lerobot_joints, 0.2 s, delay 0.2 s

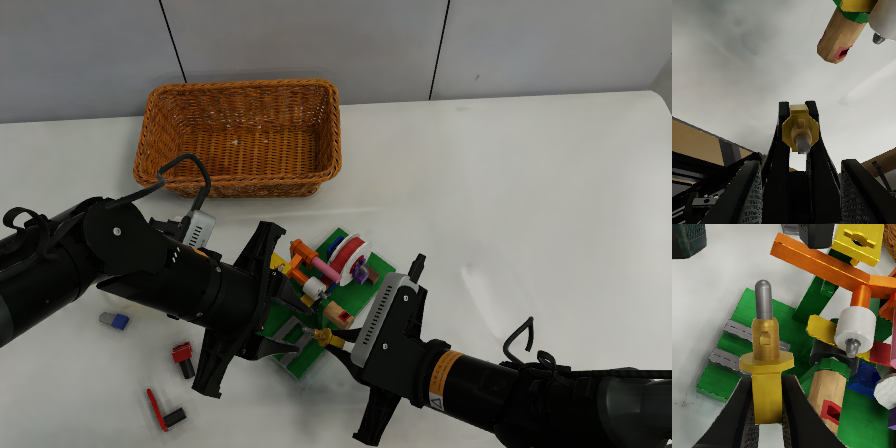R joints 62 88 -18 10 -35 -25, 191 -6 113, 50 69 -52, 86 -42 28, 9. L joints -31 84 -48 -41 49 -69, 195 45 167, -3 -59 -80, 87 -42 27, 33. Camera -1 15 684, 52 -4 -85, -9 -100 0
{"right_j1.pos": 62.3, "right_j2.pos": 87.7, "right_j3.pos": -18.1, "right_j4.pos": 10.4, "right_j5.pos": -34.8, "right_j6.pos": -25.2, "right_grip.pos": 10, "left_j1.pos": -31.3, "left_j2.pos": 83.8, "left_j3.pos": -48.5, "left_j4.pos": -41.5, "left_j5.pos": 49.4, "left_j6.pos": -68.6, "left_grip.pos": 33}

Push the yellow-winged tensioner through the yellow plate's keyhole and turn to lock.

{"right_j1.pos": 62.3, "right_j2.pos": 87.7, "right_j3.pos": -18.1, "right_j4.pos": 10.4, "right_j5.pos": -34.8, "right_j6.pos": -25.2, "right_grip.pos": 0, "left_j1.pos": -33.8, "left_j2.pos": 86.8, "left_j3.pos": -47.0, "left_j4.pos": -44.7, "left_j5.pos": 44.2, "left_j6.pos": -65.7, "left_grip.pos": 34}
